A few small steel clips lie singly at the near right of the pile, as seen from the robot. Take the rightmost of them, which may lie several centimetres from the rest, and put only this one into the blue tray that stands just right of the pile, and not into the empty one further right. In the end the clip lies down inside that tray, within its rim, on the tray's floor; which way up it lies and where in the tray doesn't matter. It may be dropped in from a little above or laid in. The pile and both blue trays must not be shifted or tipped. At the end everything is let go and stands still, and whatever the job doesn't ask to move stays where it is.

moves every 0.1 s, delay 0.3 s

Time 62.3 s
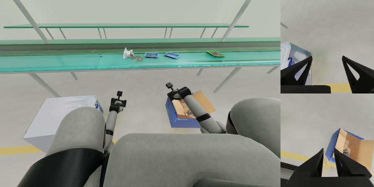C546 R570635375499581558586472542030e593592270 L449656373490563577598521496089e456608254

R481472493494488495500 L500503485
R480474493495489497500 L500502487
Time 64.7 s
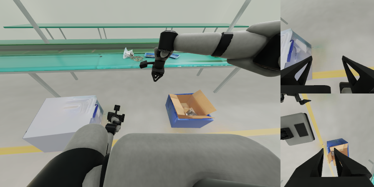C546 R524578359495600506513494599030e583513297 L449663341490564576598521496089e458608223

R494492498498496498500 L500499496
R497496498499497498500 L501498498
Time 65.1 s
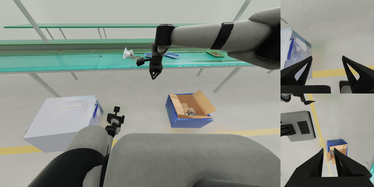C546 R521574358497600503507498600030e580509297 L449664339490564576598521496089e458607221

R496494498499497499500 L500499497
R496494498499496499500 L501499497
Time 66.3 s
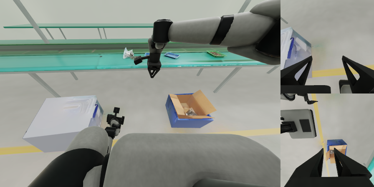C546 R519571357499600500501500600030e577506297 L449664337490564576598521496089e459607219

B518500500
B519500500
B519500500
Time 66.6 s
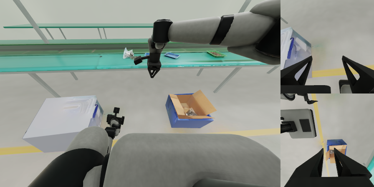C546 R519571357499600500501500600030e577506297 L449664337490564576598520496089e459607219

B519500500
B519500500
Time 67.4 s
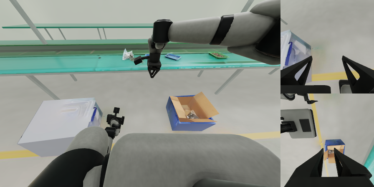C546 R519571357499600500501500600030e577506296 L449664337490564576598520496089e459607219

B519500500
B519500500
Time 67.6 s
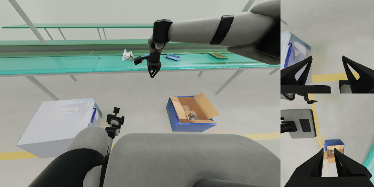C546 R519571357499600500501500600030e577506296 L449664337490564576598520496089e459607219

B519500500
B520500500
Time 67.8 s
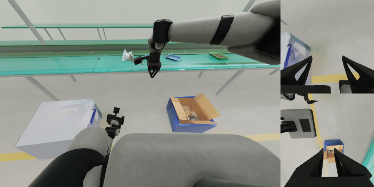C546 R519571357499600500501500600030e577506296 L449664337490564576598520496089e459607219

B520500500
B520500500
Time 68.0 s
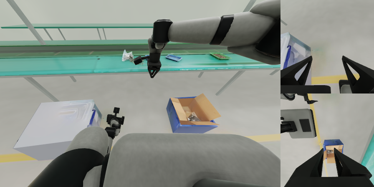C546 R519571357499600500501500600030e577506296 L449664337490564576598520496089e459607219

B520500500
B519500500
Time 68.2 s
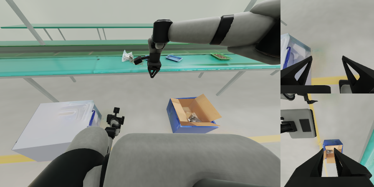C546 R519571357499600500501500600030e577506296 L449664337490564576598520496089e459607219

B519500500
B519500500
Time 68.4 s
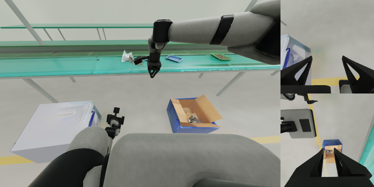C546 R519571357499600500501500600030e577506296 L449664337490564576598520496089e459607219

B519500500
B519500500
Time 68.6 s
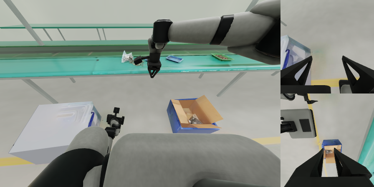C546 R519571357499600500501500600030e577506296 L449664337490564576598520496089e459607219

B520500500
B520500500
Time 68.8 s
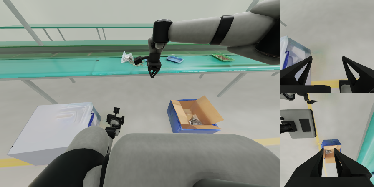C546 R519571357499600500501500600030e577506296 L449664337490564576598520496089e459607219

B520500500
B520500500
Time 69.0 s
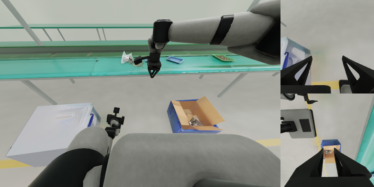C546 R519571357499600500501500600030e577506296 L449664337490564576598520496089e459607219

B519500500
B519500500
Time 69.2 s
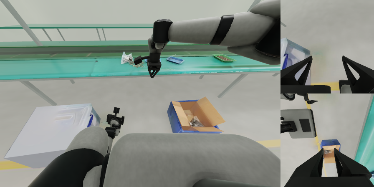C546 R519571357499600500501500600030e577506296 L449664337490564576598520496089e459607219

B519500500
B519500500
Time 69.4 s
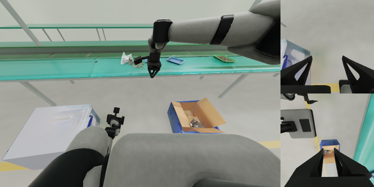C546 R519571357499600500501500600030e577506296 L449664337490564576598520496089e459607219

B519500500
B520500500
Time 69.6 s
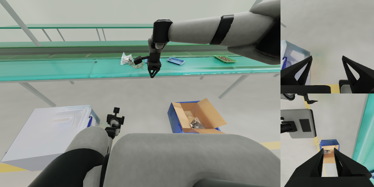C546 R519571357499600500501500600030e577506296 L449664337490564576598520496089e459607219

B520500500
B520500500
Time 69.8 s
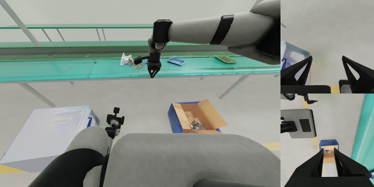C546 R519571357499600500501500600030e577506296 L449664337490564576598520496089e459607219

B520500500
B519500500
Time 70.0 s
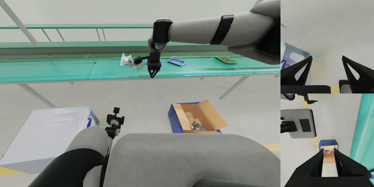C546 R519571357499600500501500600030e577506296 L449664337490564576598520496089e459607219

B519500500
B519500500
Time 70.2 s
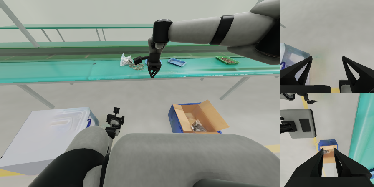C546 R519571357499600500501500600030e577506296 L449664337490564576598520496089e459607219

B519500500
B520500500
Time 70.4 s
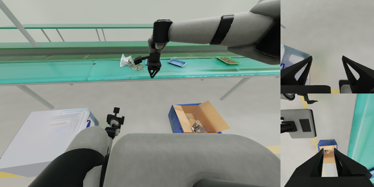C546 R519571357499600500501500600030e577506296 L449664337490564576598520496089e459607219

B520500500
B520500500
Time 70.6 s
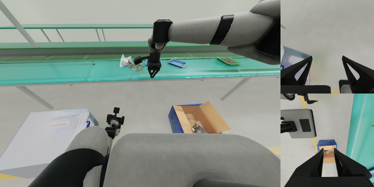C546 R519571357499600500501500600030e577506296 L449664337490564576598520496089e459607219

B519500500
B519500500
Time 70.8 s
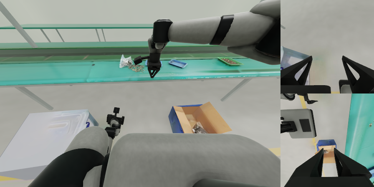C546 R519571357499600500501500600030e577506296 L449664337490564576598520496089e459607219

B519500500
B519500500
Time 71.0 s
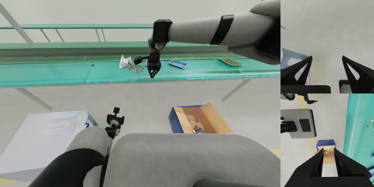C546 R519571357499600500501500600030e577506296 L449664337490564576598520496089e459607219

B520500500
B520500500
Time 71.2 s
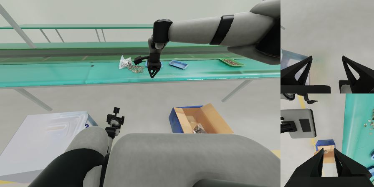C546 R519571357499600500501500600030e577506296 L449664337490564576598520496089e459607219

B520500500
B520500500
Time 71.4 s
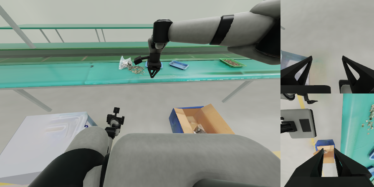C546 R519571357499600500501500600030e577506296 L449664337490564576598520496089e459607219

B519500500
B519500500
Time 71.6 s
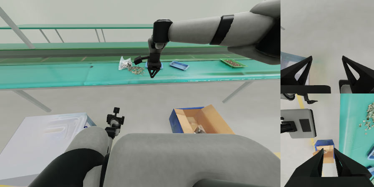C546 R519571357499600500501500600030e577506296 L449664337490564576598520496089e459607219

B519500500
B519500500
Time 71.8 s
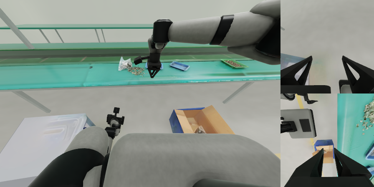C546 R519571357499600500501500600030e577506296 L449664337490564576598520496089e459607219

B520500500
B520500500
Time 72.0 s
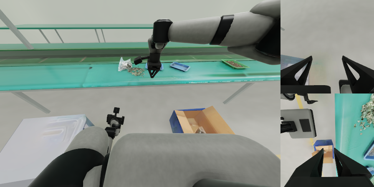C546 R519571357499600500501500600030e577506296 L449664337490564576598520496089e459607219

B520500501
B519500500
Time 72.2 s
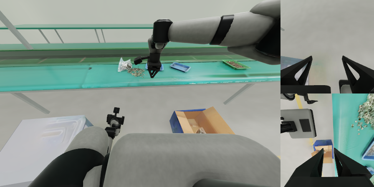C546 R519571357499600500501500600030e577506296 L449664337490564576598520496089e459607219

B519500500
B519500500
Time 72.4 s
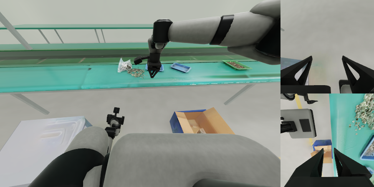C546 R519571357499600500501500600030e577506296 L449664337490564576598520496089e459607219

B519500500
B520500500
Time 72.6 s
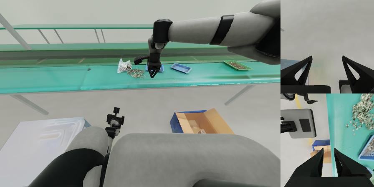C546 R519571357499600500501500600030e577506296 L449664337490564576598520496089e459607219

B520500500
B520500500
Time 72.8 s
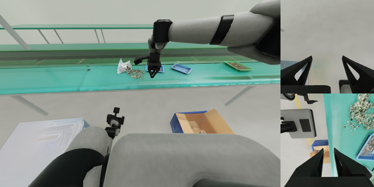C546 R519571357499600500501500600030e577506296 L449664337490564576598520496089e459607219

B520500500
B519500500
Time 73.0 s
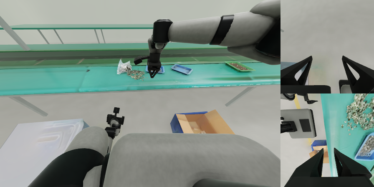C546 R519571357499600500501500600030e577506296 L449664337490564576598520496089e459607219

B519500500
B519500500
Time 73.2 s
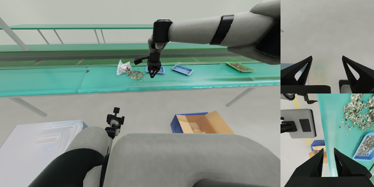C546 R519571357499600500501500600030e577506296 L449664337490564576598520496089e459607219

B519500500
B520500500
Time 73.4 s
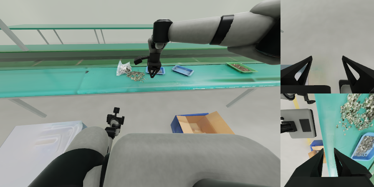C546 R519571357499600500501500600030e577506296 L449664337490564576598520496089e459607219

B520500500
B520500500
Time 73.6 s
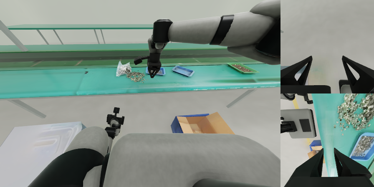C546 R519571357499600500501500600030e577506296 L449664337490564576598520496089e459607219

B519500500
B519500500
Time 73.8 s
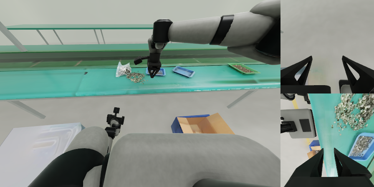C546 R519571357499600500501500600030e577506296 L449664337490564576598520496089e459607219

B519500500
B519500500
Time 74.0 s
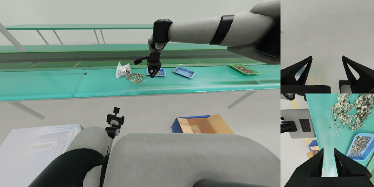C546 R519571357499600500501500600030e577506296 L449664337490564576598520496089e459607219

B520500500
B520500500
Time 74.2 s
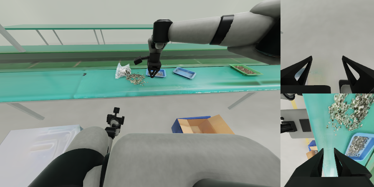C546 R519571357499600500501500600030e577506296 L449664337490564576598520496089e459607219

B520500500
B515500500
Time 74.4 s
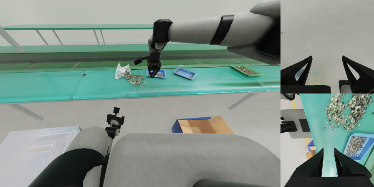C546 R519571357499600500501500600030e577506296 L449664337490564576598520496089e459607219

B509500500
hold
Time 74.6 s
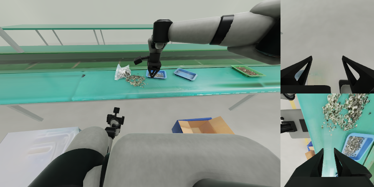C546 R519571357499600500501500600030e577506296 L449664337490564576598520496089e459607219

hold
hold
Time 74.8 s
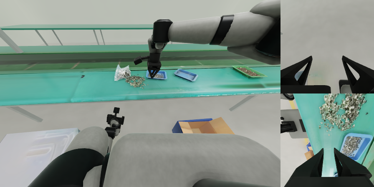C546 R519571357499600500501500600030e577506296 L449664337490564576598520496089e459607219

hold
R498504500500501500500
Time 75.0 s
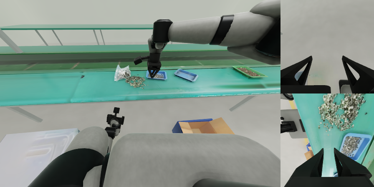C546 R519571357499600500501500600030e577506296 L449664337490564576598520496089e459607219

R497509500
R494516500500503499500
R495520501500505499500
R495517500500503500500
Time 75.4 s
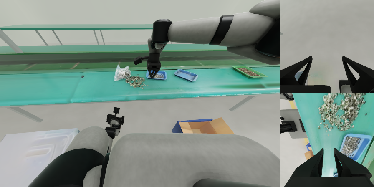C546 R518572357499600501501499600030e576507297 L449664337490564576598520496089e459607219

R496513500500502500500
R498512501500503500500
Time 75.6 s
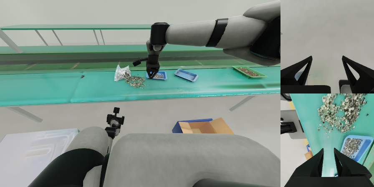C546 R517575357500600500503500600030e575509298 L449664337490564576598520496089e459607219

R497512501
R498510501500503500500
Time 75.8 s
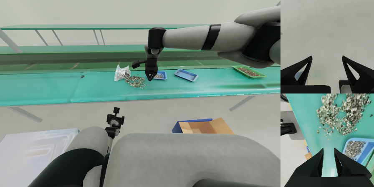C546 R516578357499600500504500600030e575511300 L449664337490564576598520496089e459607219

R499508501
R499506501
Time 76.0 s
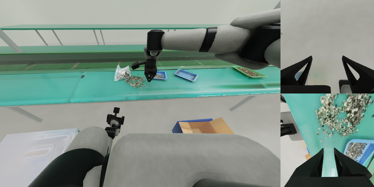C546 R515580357499600500505500600030e574512300 L449664337490564576598520496089e459607219

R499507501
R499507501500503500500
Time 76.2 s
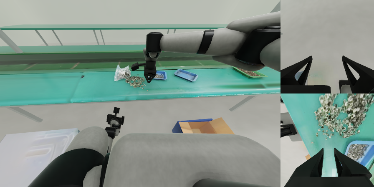C546 R514581357499600500506500600030e574513301 L449664337490564576598520496089e459607219

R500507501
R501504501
